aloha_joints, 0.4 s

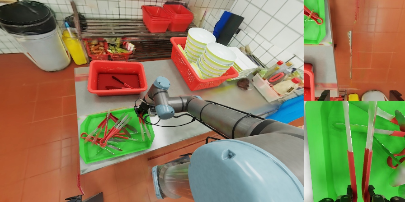R joints 81 -90 134 -132 -75 -2, 395 -154 67, 0 27 -96, 12 96 27, 23. L joints 73 -126 111 -102 -82 -16, 373 362 435, 47 0 -88, -1 100 -1, 87. Camera 82 0 776, 47 -31 -83, -32 -93 17
[1.273, -2.196, 1.932, -1.779, -1.430, -0.279, 1.00, 1.422, -1.567, 2.344, -2.303, -1.303, -0.037, 0.26]

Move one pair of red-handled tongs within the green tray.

[1.273, -2.196, 1.932, -1.779, -1.430, -0.279, 1.00, 1.422, -1.480, 2.383, -2.425, -1.303, -0.039, 0.05]
